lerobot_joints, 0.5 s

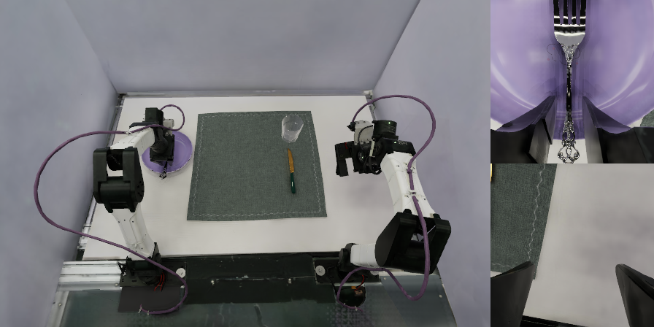R joints -12 79 64 -49 -11 -22, 302 -344 146, 47 10 -87, 20 -98 -1, 91. L joints 1 114 79 -38 1 2, 401 312 26, 29 0 -96, -1 -100 -1, 30. Camera -156 27 953, 51 -2 -86, -2 -100 1
{"right_j1.pos": -11.5, "right_j2.pos": 78.9, "right_j3.pos": 64.5, "right_j4.pos": -48.5, "right_j5.pos": -10.9, "right_j6.pos": -21.7, "right_grip.pos": 100, "left_j1.pos": 0.6, "left_j2.pos": 114.2, "left_j3.pos": 79.2, "left_j4.pos": -38.4, "left_j5.pos": 0.5, "left_j6.pos": 1.6, "left_grip.pos": 32}

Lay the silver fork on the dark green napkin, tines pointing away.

{"right_j1.pos": -11.5, "right_j2.pos": 78.9, "right_j3.pos": 64.5, "right_j4.pos": -48.5, "right_j5.pos": -10.9, "right_j6.pos": -21.7, "right_grip.pos": 100, "left_j1.pos": 0.6, "left_j2.pos": 114.3, "left_j3.pos": 79.2, "left_j4.pos": -37.9, "left_j5.pos": 0.6, "left_j6.pos": 1.7, "left_grip.pos": 0}
